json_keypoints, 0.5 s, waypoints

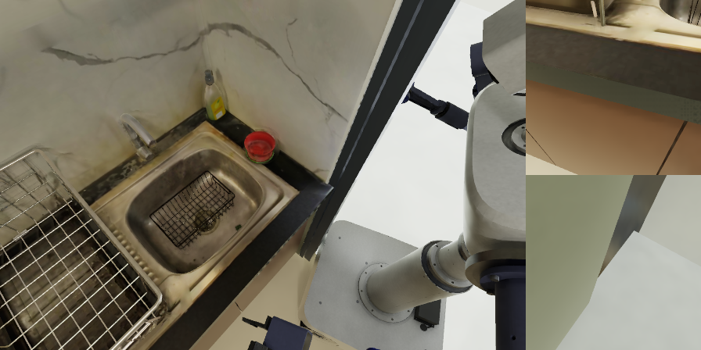R 444 -426 184, 92 0 -39, 11 -96 26, 82. L 379 432 219, 91 2 -41, 1 -100 -3, 82. Camera 328 415 946, 21 -48 -85, -92 -40 0
{"right": {"points": [333.9, -426.6, 231.0, 438.6, -377.7, 170.7, 450.2, -475.0, 197.7]}, "left": {"points": [269.0, 429.7, 268.3, 379.0, 380.9, 217.9, 378.3, 482.8, 221.0]}}

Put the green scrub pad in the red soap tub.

{"left": {"points": [441.3, 306.4, 335.3, 498.6, 248.7, 233.5, 519.0, 348.4, 239.5]}}
